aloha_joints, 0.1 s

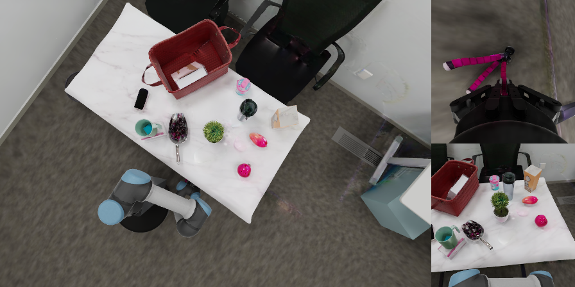R joints -201 32 82 -185 -70 -182, 285 124 -664, -16 43 -89, 41 85 33, 8. Camera 401 364 1154, 0 4 -100, 98 21 1
[-3.505, 0.557, 1.431, -3.226, -1.220, -3.176, 0.09]

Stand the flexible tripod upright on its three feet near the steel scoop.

[-3.510, 0.546, 1.441, -3.229, -1.223, -3.180, 0.00]
